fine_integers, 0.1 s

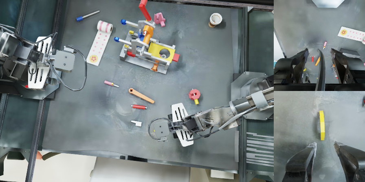R -163 -119 57, -8 27 -96, 95 32 1, 33. L -35 289 250, -1 -22 -98, 100 0 -1, 48. Camera -196 22 919, 19 1 -98, 9 -100 1
-16253,-11879,5713,-16975,-23601,-2598,3308,-3491,28853,25048,21129,21080,-2470,4808

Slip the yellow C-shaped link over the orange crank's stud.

-16628,-12224,4898,-16914,-23782,-2399,3343,-3406,28133,25091,20976,21146,-2373,4860
